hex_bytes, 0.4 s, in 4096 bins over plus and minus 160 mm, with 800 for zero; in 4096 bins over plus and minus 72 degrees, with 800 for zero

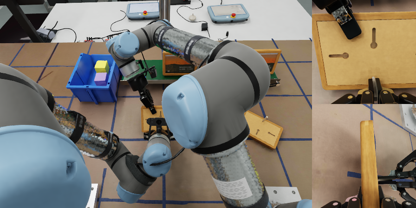R -36 654 409, 44 69 -58, -2 -63 -77, 22. L -8 697 332, 2 74 67, 100 0 -3, 7. Camera 746, -3 83 56, 100 4 0

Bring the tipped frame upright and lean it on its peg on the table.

800800800800800800FFD800800800800800800F30
